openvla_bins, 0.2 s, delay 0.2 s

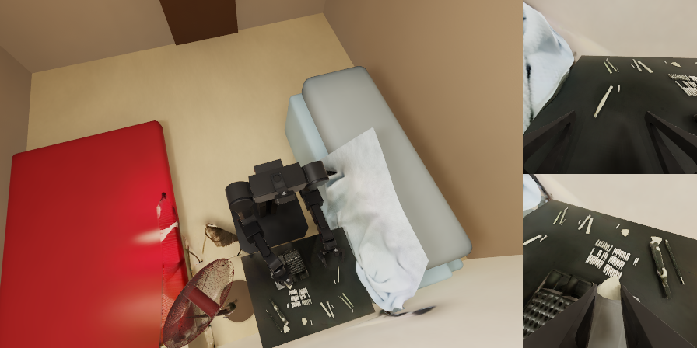R 152 609 1378, 50 79 36, -78 59 -21, 34. L 424 522 1449, 27 96 0, -96 27 -10, 99. Camera 1591, 0 -38 -92

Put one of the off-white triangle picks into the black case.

139 123 132 121 130 120 79 128 128 128 128 128 128 252
